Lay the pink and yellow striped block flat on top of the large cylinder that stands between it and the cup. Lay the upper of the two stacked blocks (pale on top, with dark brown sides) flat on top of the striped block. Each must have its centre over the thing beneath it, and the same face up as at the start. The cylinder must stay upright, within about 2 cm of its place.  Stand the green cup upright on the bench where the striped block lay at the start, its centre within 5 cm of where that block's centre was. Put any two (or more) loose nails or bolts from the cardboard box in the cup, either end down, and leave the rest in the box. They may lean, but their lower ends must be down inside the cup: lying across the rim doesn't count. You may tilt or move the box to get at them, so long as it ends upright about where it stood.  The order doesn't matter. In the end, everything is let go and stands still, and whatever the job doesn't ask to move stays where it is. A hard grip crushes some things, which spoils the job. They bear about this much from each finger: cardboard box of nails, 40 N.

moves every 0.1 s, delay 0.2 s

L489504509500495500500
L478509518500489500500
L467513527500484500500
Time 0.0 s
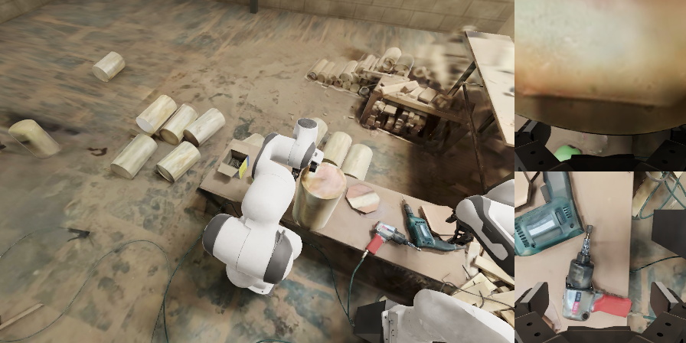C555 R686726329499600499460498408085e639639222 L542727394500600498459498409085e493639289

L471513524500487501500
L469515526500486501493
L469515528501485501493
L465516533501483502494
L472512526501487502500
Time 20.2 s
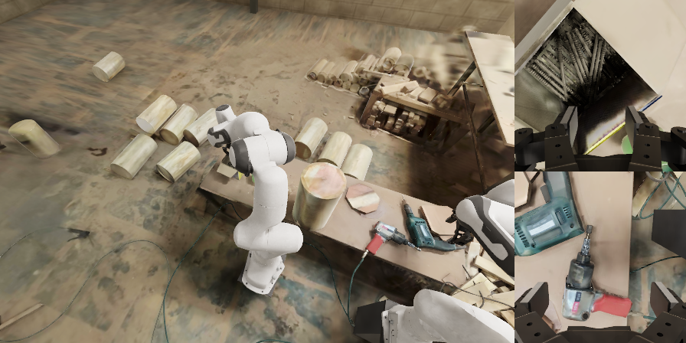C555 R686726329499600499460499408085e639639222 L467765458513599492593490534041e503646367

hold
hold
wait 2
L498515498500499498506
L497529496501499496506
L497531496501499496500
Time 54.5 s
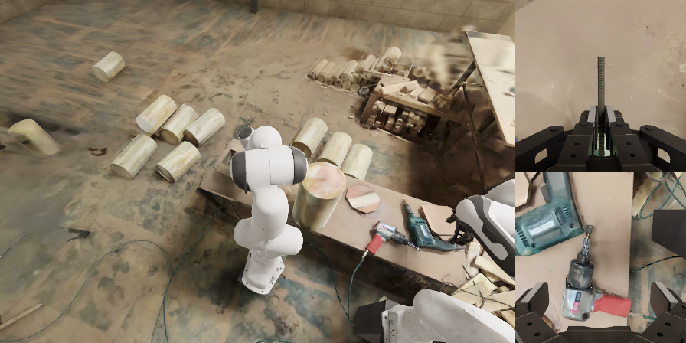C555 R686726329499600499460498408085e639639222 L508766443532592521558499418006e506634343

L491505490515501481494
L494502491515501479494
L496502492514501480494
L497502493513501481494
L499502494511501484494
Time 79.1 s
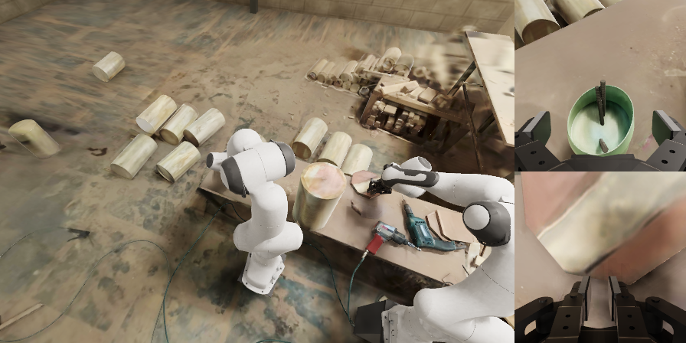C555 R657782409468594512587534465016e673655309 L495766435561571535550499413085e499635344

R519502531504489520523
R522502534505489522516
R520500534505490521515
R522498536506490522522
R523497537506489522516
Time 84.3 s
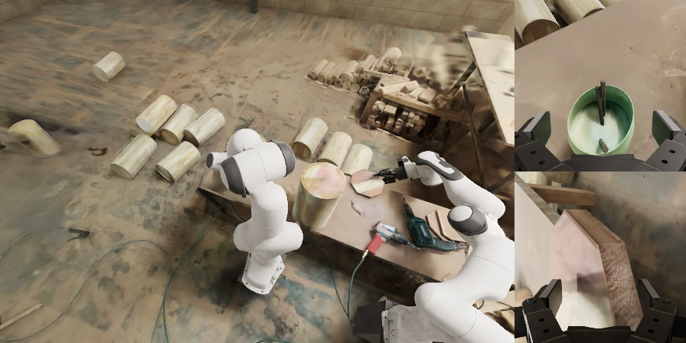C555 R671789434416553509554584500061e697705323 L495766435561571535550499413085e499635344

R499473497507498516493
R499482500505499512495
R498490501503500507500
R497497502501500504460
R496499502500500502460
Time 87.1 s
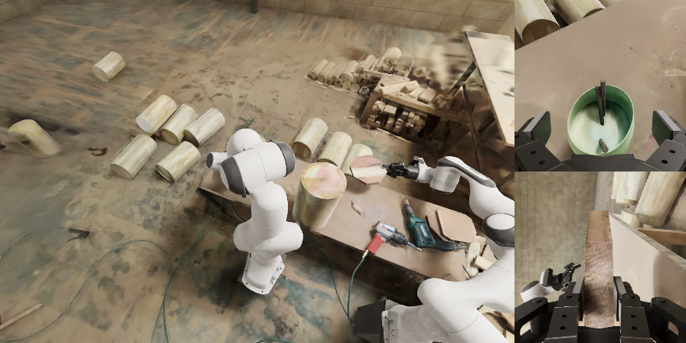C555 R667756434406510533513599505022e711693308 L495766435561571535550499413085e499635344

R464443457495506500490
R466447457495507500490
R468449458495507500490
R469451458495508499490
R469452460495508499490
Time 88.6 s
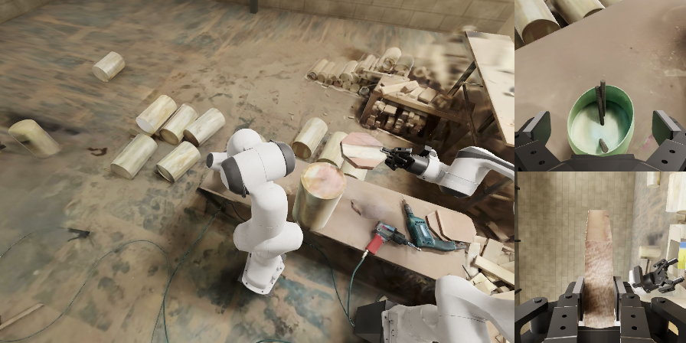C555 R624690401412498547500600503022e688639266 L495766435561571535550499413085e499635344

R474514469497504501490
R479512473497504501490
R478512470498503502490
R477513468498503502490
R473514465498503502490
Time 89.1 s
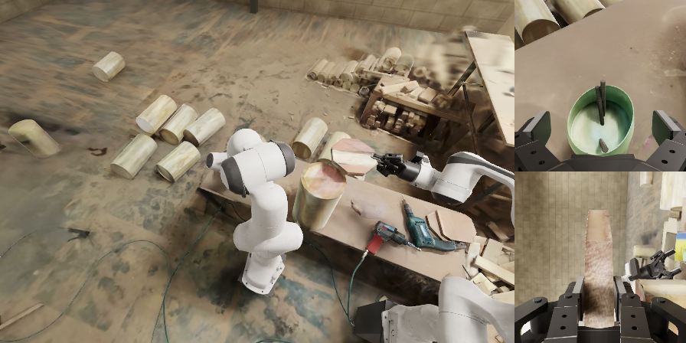C555 R614691394412500548501600502022e686638260 L495766435561571535550499413085e499635344

R480515470497502501490
R478516468497502501490
R479518469497502501490
R478519469497503501490
R481519471497502500490
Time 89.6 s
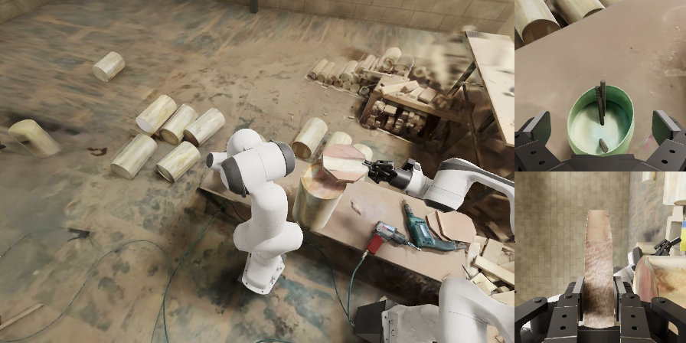C555 R603691386413499548500600502022e689639257 L495766435561571535550499413085e499635344

R488525477497502500490
R496528483497502500490
R501531487497503500490
R502531489497502500490
R502529491497502500490
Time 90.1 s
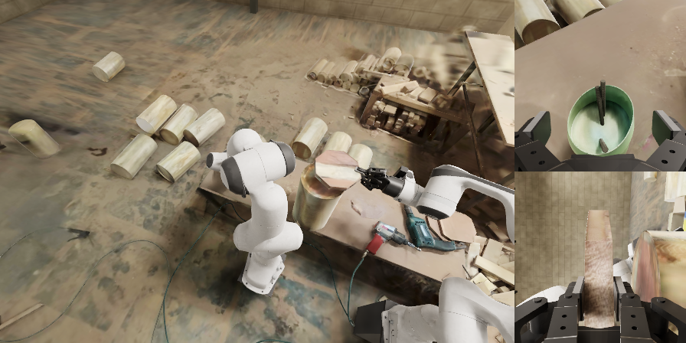C555 R596694380413498549500600503022e690640256 L495766435561571535550499413085e499635344

R501527492497501500490
R501526494497501500490
R501526495497501501490
R502526495497501501490
R502524495497501501490
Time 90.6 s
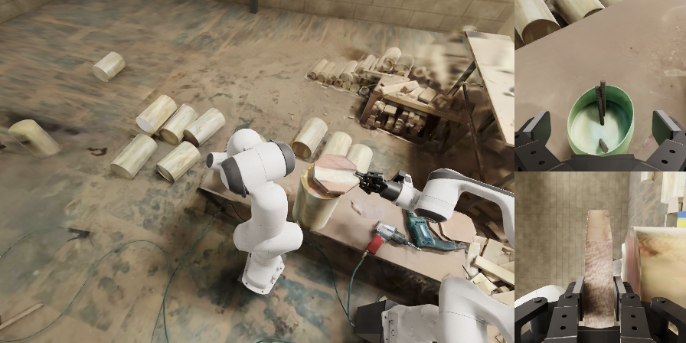C555 R596698379413499550500600503022e690640257 L495766435561571535550499413085e499635344

R502521495
R502518495
R502517495
R503516495
R502514495
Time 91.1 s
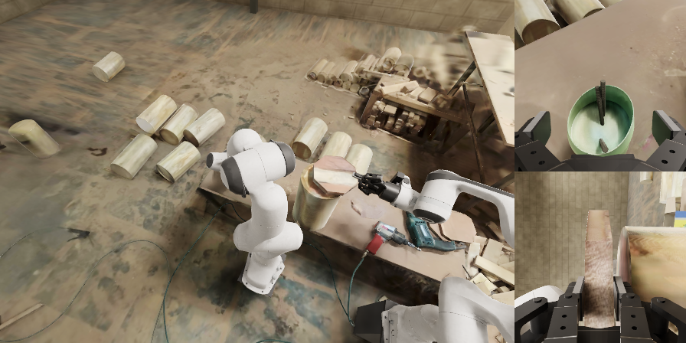C555 R596701379413499550500600502022e690639258 L495766435561571535550499413085e499635344

R502510496
R500504498
hold
hold
R500498501
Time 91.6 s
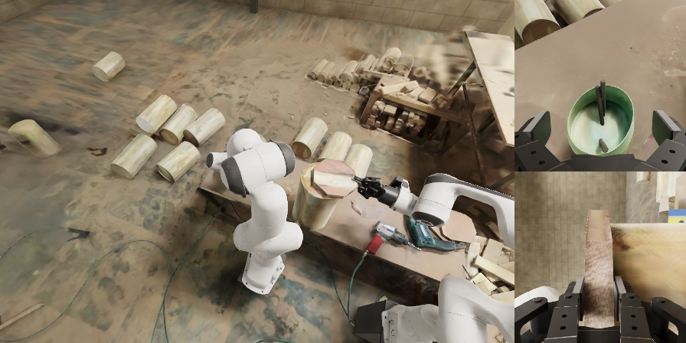C555 R596705377414500550500600500022e690640259 L495766435561571535550499413085e499635344

R500498501
R501498501
R501498501
R501498501
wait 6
R500500499500500500520
R500500499500500500520
R500500499500500500520
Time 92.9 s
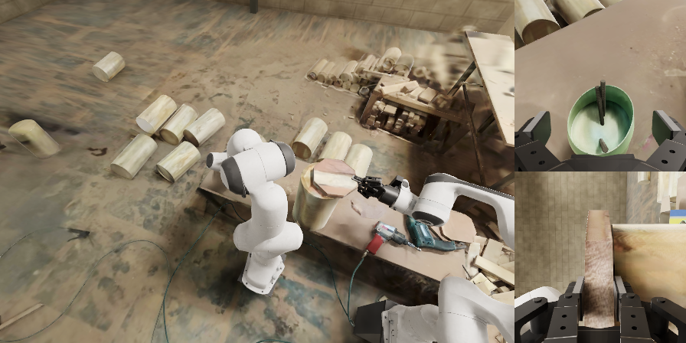C555 R596704378414499550499600500023e690640259 L495766435561571535550499413085e499635344

R500501499500500499513
R499504499
R499506499
R499506499
R499507499
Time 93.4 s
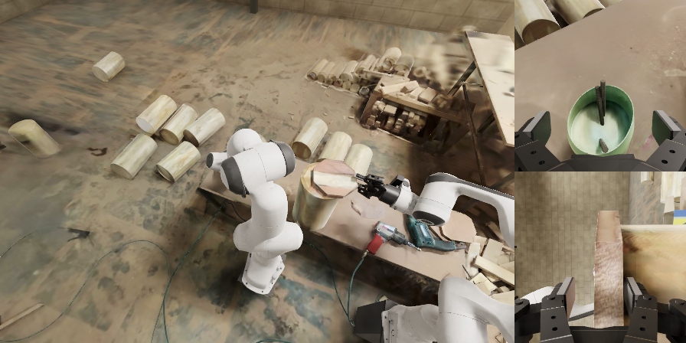C555 R596703378414498550498600501042e691640258 L495766435561571535550499413085e499635344

R500507499
R500506499
R500505500
R500503500
R514502493
R527501486
R534499481
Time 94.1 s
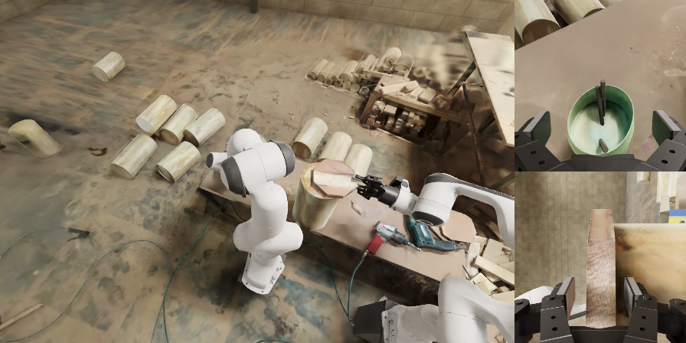C555 R596705377414501550501600500042e691640257 L495766435561571535550499413085e499635344

R542499481499500502500
R545500481498499502500
R547502482497499501500
R547506486496499501500
R547509489496499500500
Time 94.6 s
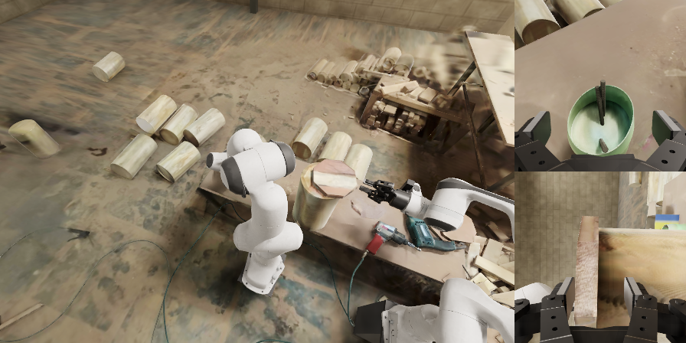C555 R611709373414505550506600501042e695643249 L495766435561571535550499413085e499635344

R546512491496499500500
R533508492496499501500
R532508492496499502505
R533509492496498502505
R539512492496497501500
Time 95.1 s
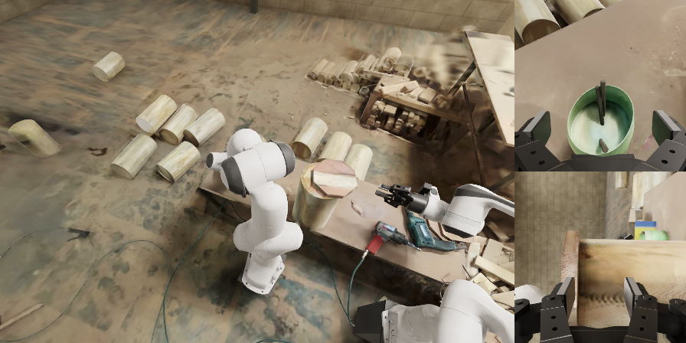C555 R627714371415511551511599498044e699646241 L495766435561571535550499413085e499635344

R533509494496498502500
R535509496496498501500
R537511497496498500500
R542514497495498498500
R535511498495498499500
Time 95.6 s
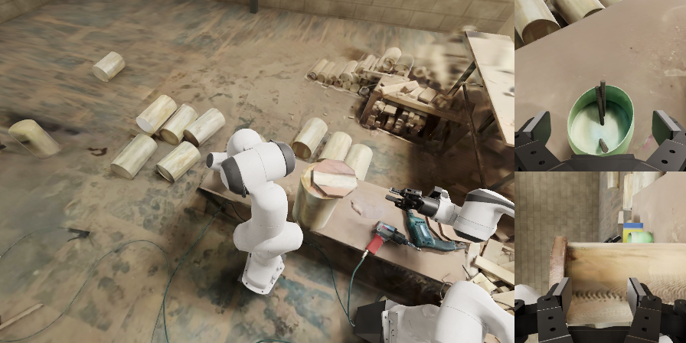C555 R640719369414514550514599496048e699647238 L495766435561571535550499413085e499635344

R536511497495498499500
R538513497495498499500
R543516496495498498500
R535512497495498499500
R536512497495498499505
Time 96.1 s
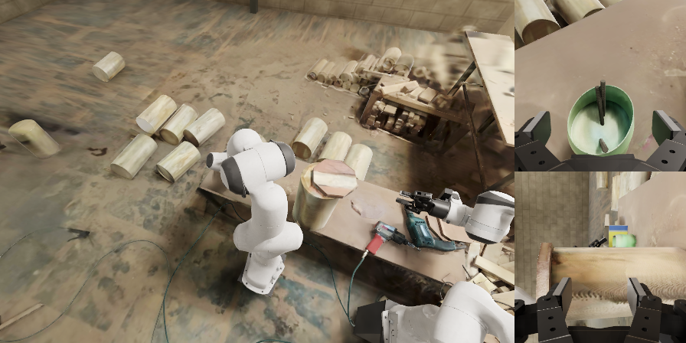C555 R654725368415520549519598494048e698646239 L495766435561571535550499413085e499635344

R537513497495498498505
R542516497494497498500
R534512498495497499500
R535512498494497499500
R537513498494497498500
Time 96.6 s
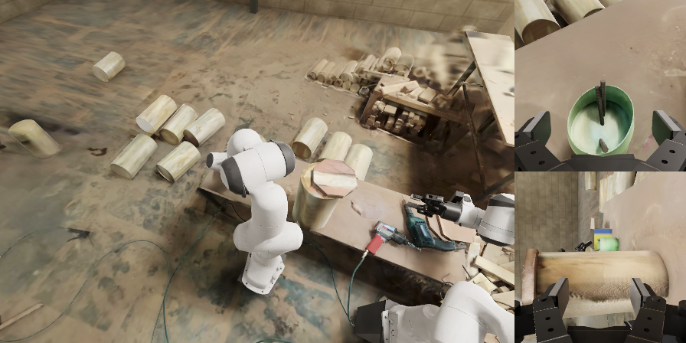C555 R668730367416525549523597491053e698646241 L495766435561571535550499413085e499635344

R542516497494497497500
R534512498495498498500
R535512498495498498500
R537513497494498498500
R542515496494498498500
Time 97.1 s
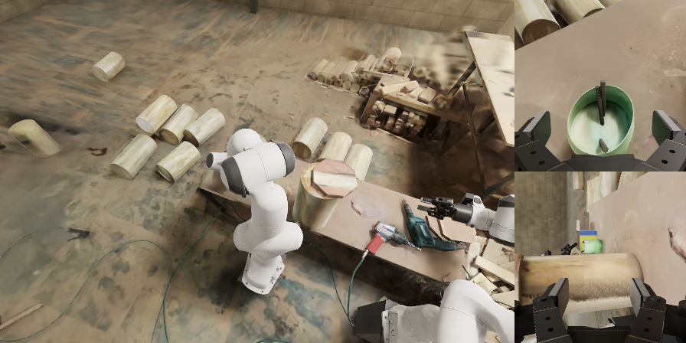C555 R681736366417530548528595489053e700647245 L495766435561571535550499413085e499635344

R534511497495498499500
R536511497495498499506
R537512497495497499506
R542514497494497498500
R534510499495498500500
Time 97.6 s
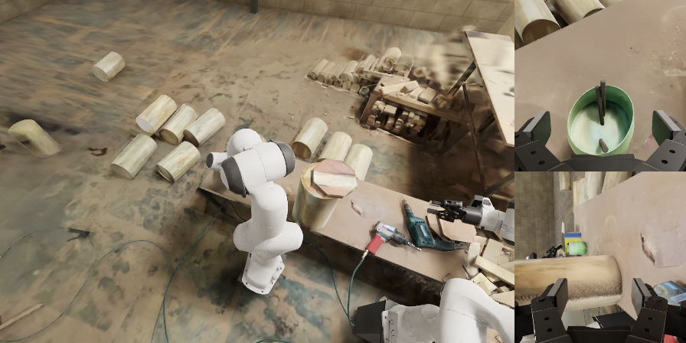C555 R695742364419537546534593486058e703649248 L495766435561571535550499413085e499635344

R536510499496499501500
R538512499496498501500
R543515498496498500500
R535512499496499501500
R536512500496499501500
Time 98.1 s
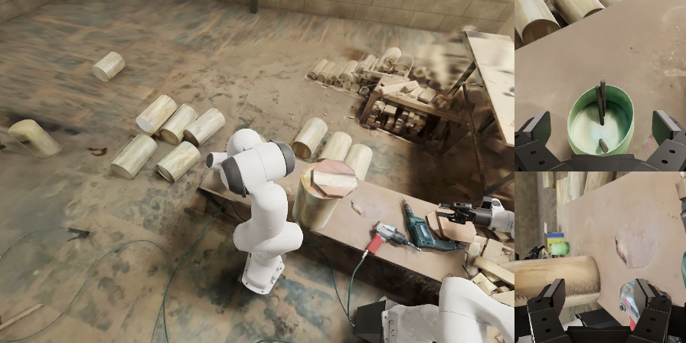C555 R709747363421544543540590483058e708652250 L495766435561571535550499413085e499635344

R537514499496498501500
R543516498495498500500
R535513499496499501500
R537514499496499501506
R539516499495499501506
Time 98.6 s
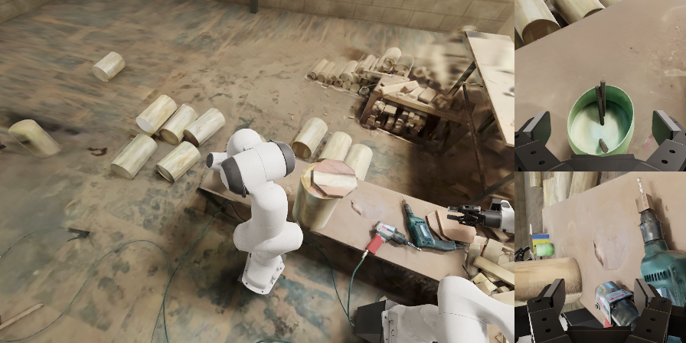C555 R722752362423548542545588481058e713657252 L495766435561571535550499413085e499635344

R544518498495498500500
R536514500495499500500
R538515500495499500500
R540517499495499500500
R545519498494498499500
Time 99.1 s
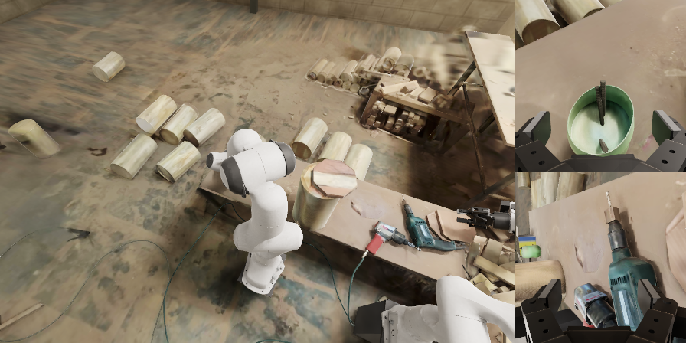C555 R735758361425552541548585480064e718663255 L495766435561571535550499413085e499635344

R537515499495499500500
R538516499495499500500
R540517498495499500500
R546520497494499499500
R538516498495499500500
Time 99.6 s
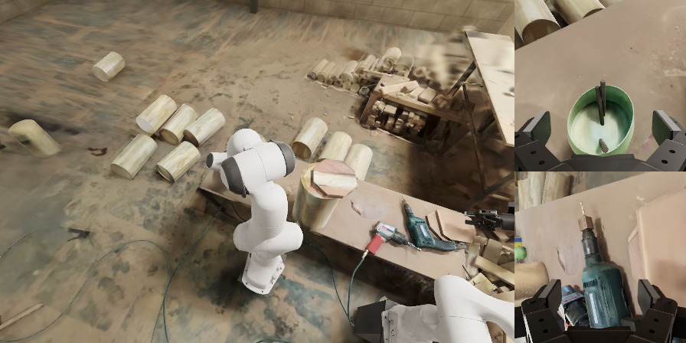C555 R748763360427557539552582478064e723670258 L495766435561571535550499413085e499635344

R539517499495500500505
R541519499494499499505
R546521498494499498500
R538517499494500499500
R537522500494500499500
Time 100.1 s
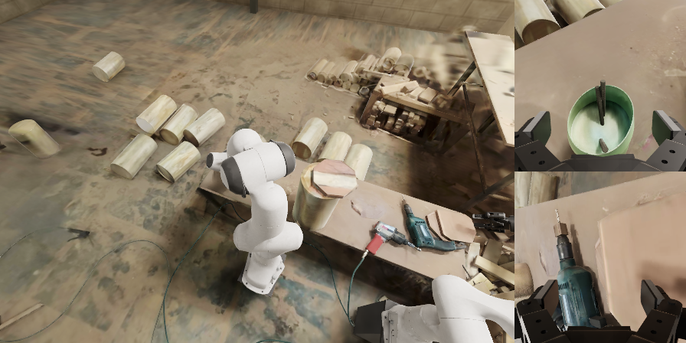C555 R763769359429561536556579477069e727679262 L495766435561571535550499413085e499635344

R537527499494500499500
R538531499494500499500
R531526500495500499500
R520527501496500500500
R510526501496500501500
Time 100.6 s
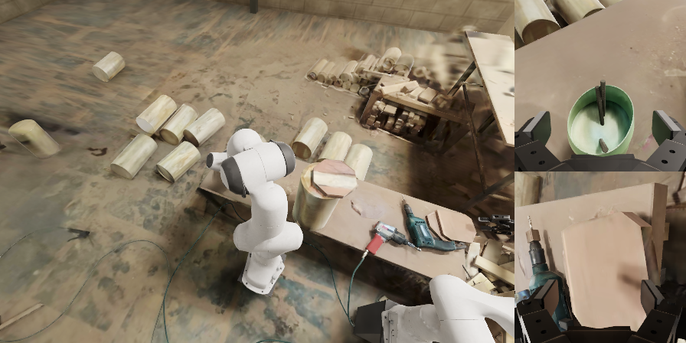C555 R775777359432565535559576474069e730689268 L495766435561571535550499413085e499635344

R504524501496499501500
R502522500497499501500
R502518500497499500500
R503515499
R505513499
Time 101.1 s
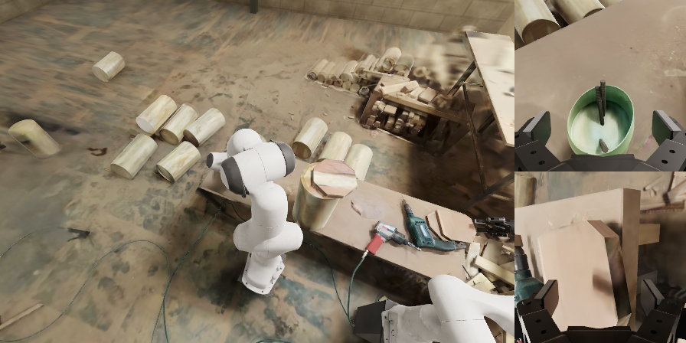C555 R775785360431564534558577473069e732697271 L495766435561571535550499413085e499635344

R505512499
R505513499
R505514500
R505512500
R506510500
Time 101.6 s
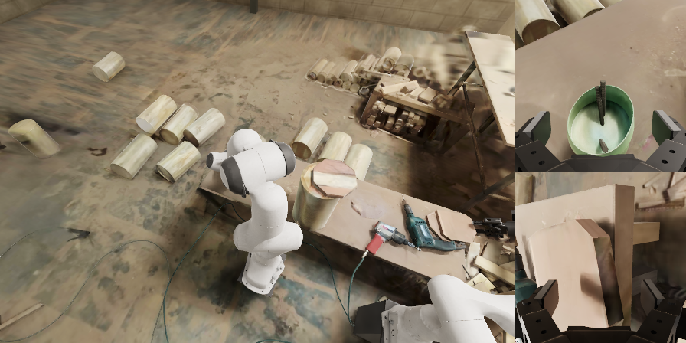C555 R775789360431564533558577473069e732699272 L495766435561571535550499413085e499635344

R507507500
R507505499
R507505499498500498500
R507505499498499498500
R505504500
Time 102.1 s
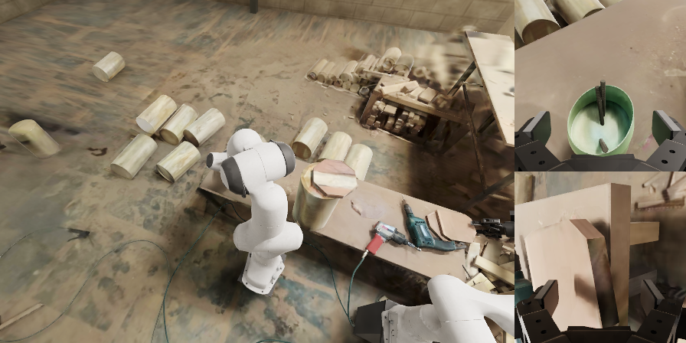C555 R775790360431564533558577473069e732700273 L495766435561571535550499413085e499635344

R503503500
hold
hold
R499498498
R499498497
